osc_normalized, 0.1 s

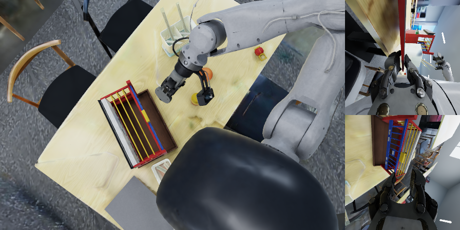R 339 -155 324, 9 68 -72, 4 72 69, 40. L 53 190 63, 94 -26 -24, 23 -7 97, 5. Camera 196 -3 1179, 10 -13 -99, -80 -60 0

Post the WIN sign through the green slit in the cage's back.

[0.024, 0.081, 0.023, 0.001, -0.005, -0.026, 0.34, 0.008, 0.020, 0.076, -0.011, -0.032, 0.011, 1.00]
